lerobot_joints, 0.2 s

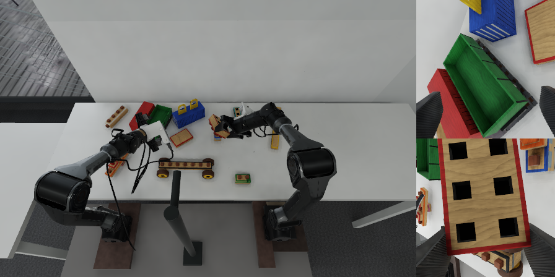R joints 9 95 -63 51 54 -16, 331 -105 157, 17 67 -72, 0 -73 -68, 64. L joints -16 82 -41 1 4 50, 365 189 130, 73 -19 -66, -67 -41 -62, 87. Camera -175 -37 889, 54 0 -84, 0 -100 0
{"right_j1.pos": 9.3, "right_j2.pos": 95.5, "right_j3.pos": -63.0, "right_j4.pos": 51.3, "right_j5.pos": 54.4, "right_j6.pos": -15.8, "right_grip.pos": 70, "left_j1.pos": -16.5, "left_j2.pos": 81.7, "left_j3.pos": -40.8, "left_j4.pos": 0.5, "left_j5.pos": 4.1, "left_j6.pos": 50.2, "left_grip.pos": 95}

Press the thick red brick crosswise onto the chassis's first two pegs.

{"right_j1.pos": 10.0, "right_j2.pos": 96.3, "right_j3.pos": -64.1, "right_j4.pos": 58.7, "right_j5.pos": 55.8, "right_j6.pos": -11.1, "right_grip.pos": 24, "left_j1.pos": -21.1, "left_j2.pos": 80.5, "left_j3.pos": -40.2, "left_j4.pos": 5.2, "left_j5.pos": -5.6, "left_j6.pos": 48.3, "left_grip.pos": 96}
